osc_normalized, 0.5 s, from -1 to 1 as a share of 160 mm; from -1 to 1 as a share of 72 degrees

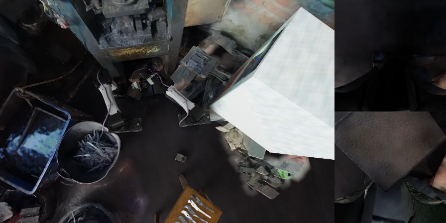R 357 149 107, -14 67 -73, 96 28 8, 39. L 345 290 59, 13 -8 -99, 99 5 13, 43. Camera -92 -2 1323, 18 -6 -98, -10 -99 4

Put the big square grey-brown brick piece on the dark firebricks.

[-0.009, -0.095, -0.048, -0.029, 0.020, -0.018, -0.20, 0.031, 0.141, 0.015, 0.047, -0.006, 0.028, -0.32]
